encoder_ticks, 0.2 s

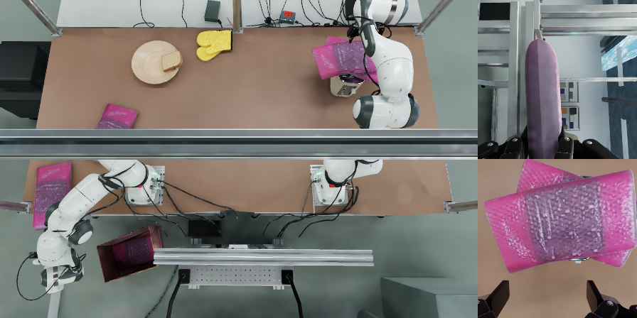R joints -1 6 -5 -89 0 90 -2, 569 -583 1173, -6 0 -100, -5 -100 1, 89. L joints 142 78 4 -62 -58 64 59, -243 1003 759, 98 21 1, -1 0 100, 32. Camera -307 -9 2358, 25 0 -97, 0 -100 0
2041,2113,1989,1040,2049,3075,2021,89,3660,2940,2090,1342,1384,2777,2724,32

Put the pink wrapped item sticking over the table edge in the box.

2041,2113,1989,1040,2049,3075,2021,89,3672,2853,2123,1261,1395,2764,2736,0
